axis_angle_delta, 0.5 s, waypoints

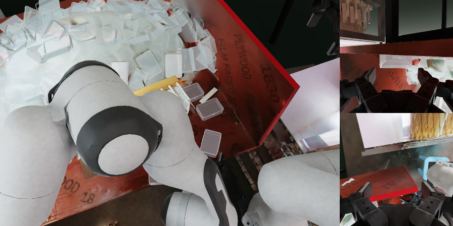R 287 -416 431, -1 0 -100, -100 -1 1, 85. L 223 -172 35, 86 -48 -18, 49 87 0, 74. Camera -111 29 900, 50 -11 -86, -22 -98 0

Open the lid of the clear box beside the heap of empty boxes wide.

right position: 0.0 0.0 0.0
left position: 0.1 -0.3 0.0; rotation: -0.44 -0.73 0.52 0.6; gripper: 7.4
